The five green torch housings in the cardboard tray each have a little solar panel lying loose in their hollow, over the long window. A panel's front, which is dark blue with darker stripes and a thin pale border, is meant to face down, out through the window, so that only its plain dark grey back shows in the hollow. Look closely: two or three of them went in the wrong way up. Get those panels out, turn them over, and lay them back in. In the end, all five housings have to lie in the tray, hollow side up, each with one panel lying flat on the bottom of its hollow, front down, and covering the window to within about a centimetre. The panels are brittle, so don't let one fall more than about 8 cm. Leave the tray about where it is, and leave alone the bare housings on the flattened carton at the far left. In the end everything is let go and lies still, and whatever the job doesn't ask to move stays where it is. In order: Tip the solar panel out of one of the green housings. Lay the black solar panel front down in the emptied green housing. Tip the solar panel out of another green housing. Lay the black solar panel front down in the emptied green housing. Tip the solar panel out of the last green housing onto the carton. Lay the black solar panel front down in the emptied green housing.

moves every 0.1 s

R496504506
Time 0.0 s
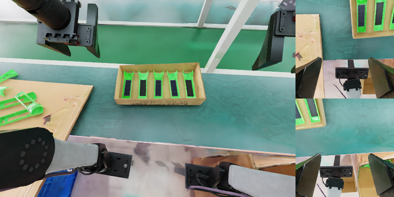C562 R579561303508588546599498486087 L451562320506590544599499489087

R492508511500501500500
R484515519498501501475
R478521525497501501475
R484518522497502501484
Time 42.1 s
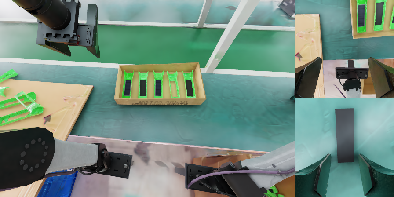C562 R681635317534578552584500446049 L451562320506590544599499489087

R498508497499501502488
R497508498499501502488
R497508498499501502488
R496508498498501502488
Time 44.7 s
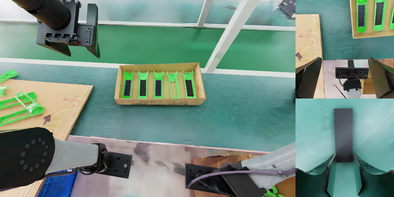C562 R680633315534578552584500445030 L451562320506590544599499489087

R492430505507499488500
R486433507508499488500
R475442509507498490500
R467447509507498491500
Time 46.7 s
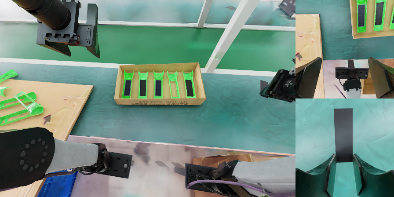C562 R624616316523578558591504459030 L451562320506590544599499489087

R477461505509500493500
R473464502508500494500
R463466499507500495500
R473467501507500495500
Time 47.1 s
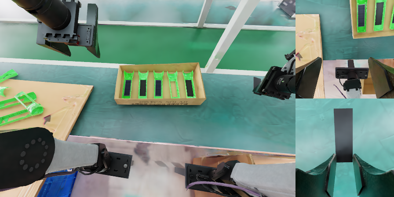C562 R616612317521577561592505462030 L451562320506590544599499489087

R473466500508500496500
R471468497508500497500
R463468495508499497500
R457467499508498497500
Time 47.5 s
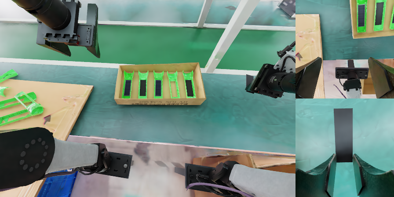C562 R605608317518575563594507466030 L451562320506590544599499489087

R458468500508498497500
R460473499507499497500
R460477498506499497500
R460478499505500497500
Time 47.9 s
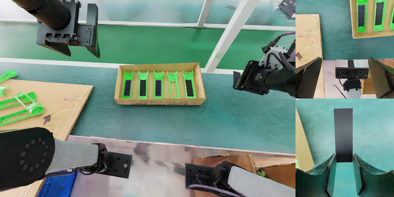C562 R588604319512574566596508473030 L451562320506590544599499489087

R461478500505500497500
R462479500506500498500
R463480500506500498500
R463480500506500498500
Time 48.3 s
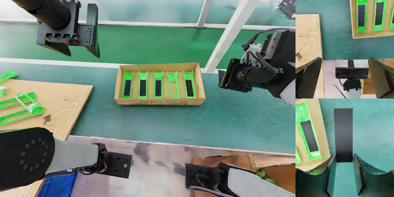C562 R573604320507575566598508480030 L451562320506590544599499489087

R463480501506500498500
R463480502506500498500
R464479503507501498500
R464478505507501499500
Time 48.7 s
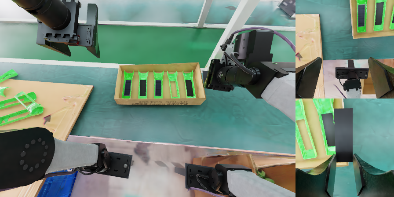C562 R558604320502577564599508487030 L451562320506590544599499489087

R465477507507501499500
R465477510507500500500
R464478512507500500500
R463481512506500500500
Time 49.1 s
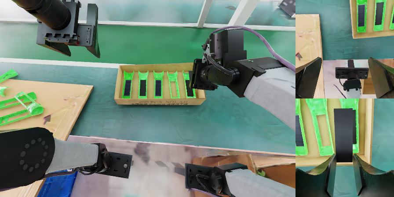C562 R543604321498578563599508494030 L451562320506590544599499489087

R462482512506499500500
R477480511507501500500
R478485511505501499500
R477489511504501499500
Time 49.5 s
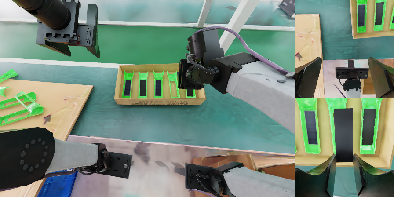C562 R533606322495580560600507498030 L451562320506590544599499489087

R480490511504501499500
R486497508502501499500
R496498508502502498500
R499495509503503498500
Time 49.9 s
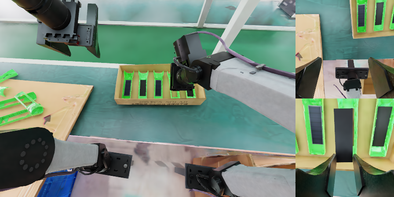C562 R528612322496584554600505501030 L451562320506590544599499489087

R501495509503503498500
R501492509504503499500
R501492509504502499500
R501490509504502499500
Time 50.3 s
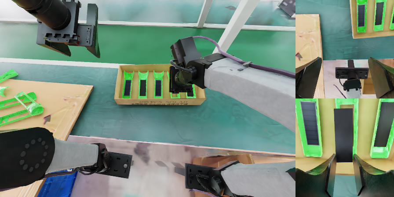C562 R528617322497586550600503500030 L451562320506590544599499489087

R501489509505502499500
R500489510505502499500
R500489509505502499500
R500490510505502499500
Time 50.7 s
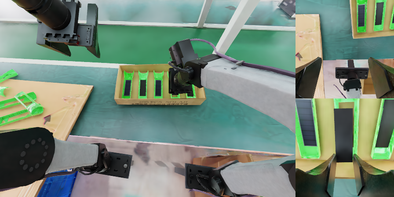C562 R528620322498588548600502500030 L451562320506590544599499489087

R500487510506502499500
R500485510506502500500
R501484510507502500500
R501483509507502500500
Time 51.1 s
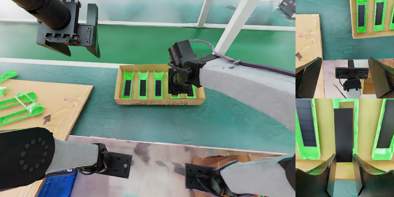C562 R528620322499588547600501500030 L451562320506590544599499489087

R501483509507502500500
R501483509507502500500
R501483509507502500500
R501484508506502500500
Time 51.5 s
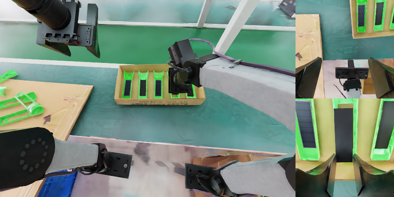C562 R528620323500588548600500499030 L451562320506590544599499489087

R500486507505502501500
R499488505504501501500
R499491503503500501500
R499495501
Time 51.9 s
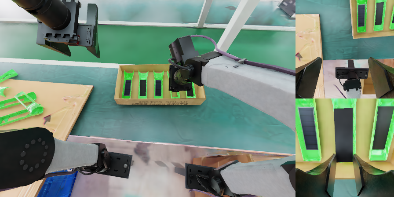C562 R528617324500586551600501498030 L451562320506590544599499489087

R499498500
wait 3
R499495502502499501500
R499490504503497501500
R500487506504497501500
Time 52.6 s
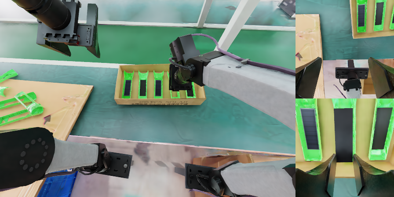C562 R528615324500585553600501498030 L451562320506590544599499489087

R500485508505496501500
R500494506502496501500
R500502504500496500500
R500508502498497500500
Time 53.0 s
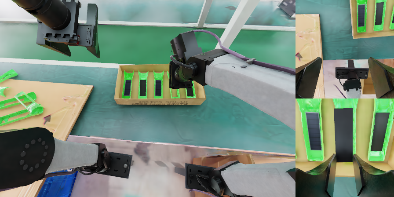C562 R528613325499583555600502499030 L451562320506590544599499489087

R500509502497497500500
R500512501496497499500
R500515501495497499500
R500518501494497499500
R501520500494497499500
R501519499494497499500
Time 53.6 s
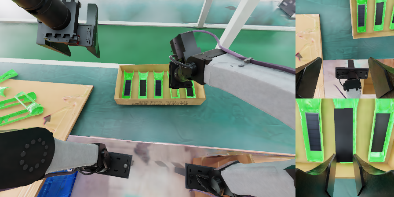C562 R528613326499584555600501500030 L451562320506590544599499489087

R501516499495497499500
R501515499495497499500
R501515499495498499500
R501515499495498499500
R501515499495498499500
R501513500496498500500
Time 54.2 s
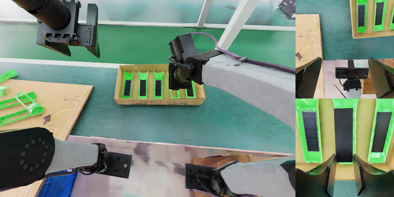C562 R528616326500585552600500500030 L451562320506590544599499489087

R500507500498498500500
R498502500
R498501500
R498501500
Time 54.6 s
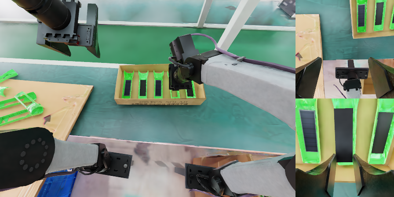C562 R528617326499586552600500502030 L451562320506590544599499489087

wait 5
R501502499
R501503499
R502504499499500500500
R503505498
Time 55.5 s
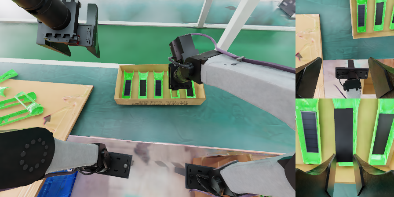C562 R528617326499585552600500502030 L451562320506590544599499489087

R503505498
R503504498
R503504498
R503504497
R503504497
R503504497
R503504497
R502503497
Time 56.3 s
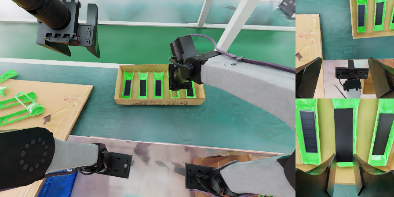C562 R528618326499586551600501502030 L451562320506590544599499489087

R501502498
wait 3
R501500500
hold
R501501500
hold
hold
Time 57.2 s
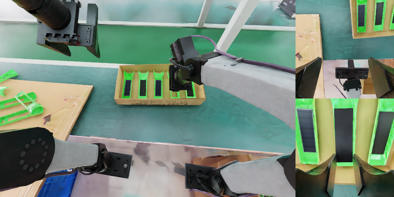C562 R529619326499586551600500502030 L451562320506590544599499489087

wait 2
R500502500499500499500
R500505500
R501508499497500499500
R501509499497500499500
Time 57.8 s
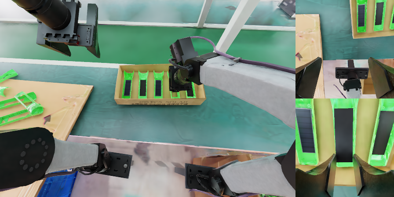C562 R529620326499587549600500502030 L451562320506590544599499489087

R501509499497500499500
R500509499497500499500
R500509498497500499500
R500509498497500499500
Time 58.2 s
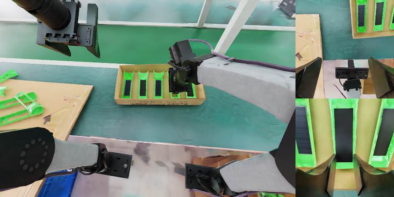C562 R529623325500588547600499502030 L451562320506590544599499489087

R500506499
R500504499
R500504499
R500504499
R500504499
R500504499
R500503499
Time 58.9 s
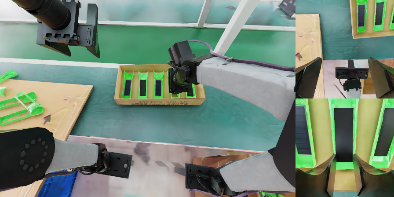C562 R529624325500589546600499502030 L451562320506590544599499489087

R500502499
hold
hold
hold
hold
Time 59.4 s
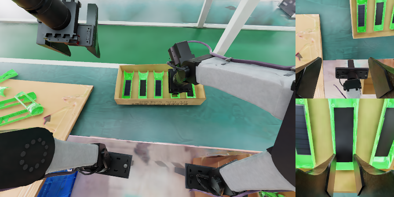C562 R529625325500589546600499502030 L451562320506590544599499489087

R500499500500500499514
R500499500500500499512
R500499500500500499508
R500497500
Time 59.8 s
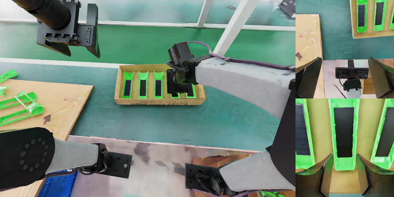C562 R529625325500589545600498502042 L451562320506590544599499489087

R501497500
R501497501
R501487501504500501500
R500478502506500502500
R500461503511500503521
R499446504515500505521
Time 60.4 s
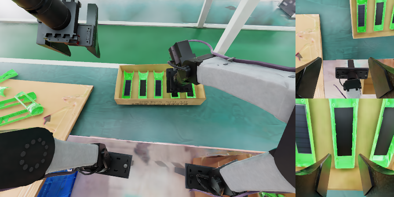C562 R529621325499588548600499502056 L451562320506590544599499489087

R496443505514501506514
R494449506510501505500
R487465512500502504500
R481477517493503503500
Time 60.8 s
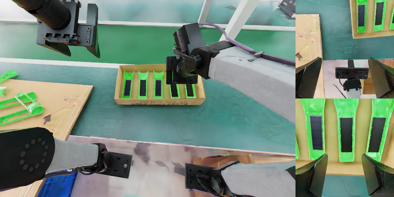C562 R527607329497583555600503502062 L451562320506590544599499489087

R474491520486504503500
R472508517480504502500
R473514511477504502500
R474512508478503503500
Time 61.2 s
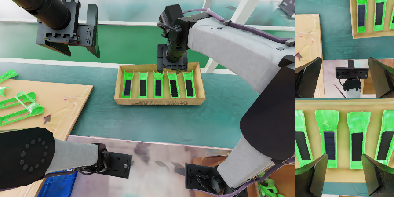C562 R519607340499590543600502498062 L451562320506590544599499489087

R476509505480503503500
R478509503481503503500
R484508495484502503500
R488512492486502503500
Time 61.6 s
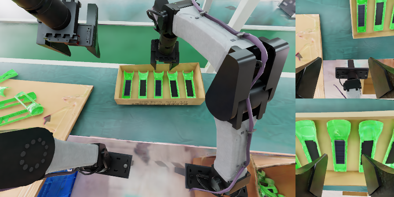C562 R514609346498595533600503496062 L451562320506590544599499489087

R490512491487502502500
R488512497489502502500
R488512499491502502500
R491513494492501502500
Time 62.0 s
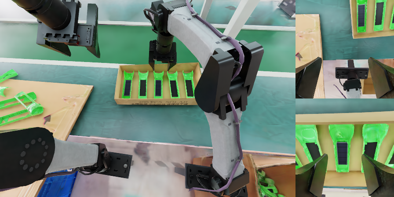C562 R512612348499596527600502495062 L451562320506590544599499489087

R493512491493501502500
R493512493494501502500
R493513495495501502500
R492515496495501502500
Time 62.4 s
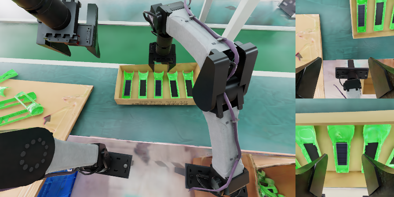C562 R512614348500597524600501495062 L451562320506590544599499489087

R493512496495501502500
R492508496496501503500
R493505496497501503500
R493504495497501503500
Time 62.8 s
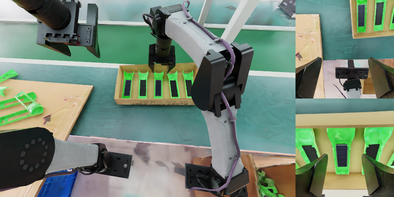C562 R512616348500597523600501495062 L451562320506590544599499489087

R493504495497501503500
R493504495497501503500
R494504496497501502500
R496504496
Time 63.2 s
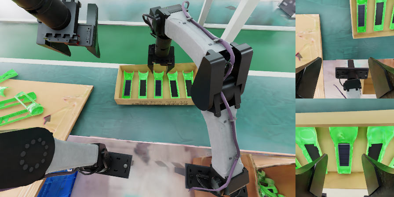C562 R511616347498598522600503495063 L451562320506590544599499489087

R498503497
hold
hold
hold
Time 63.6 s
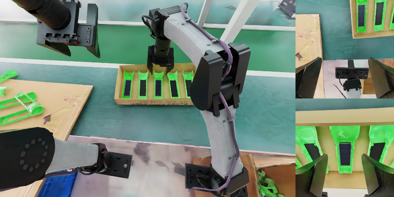C562 R510617346498598520600503494063 L451562320506590544599499489087

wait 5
R500507500499500499500
R499514498497499499500
R498520497496499498500
R497523496495499498500
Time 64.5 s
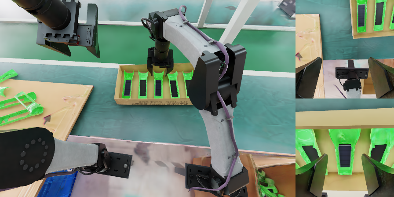C562 R510620346499598517600502494063 L451562320506590544599499489087

R498517497497499498500
R499514498497499499500
R500511499
R501512499498500499500
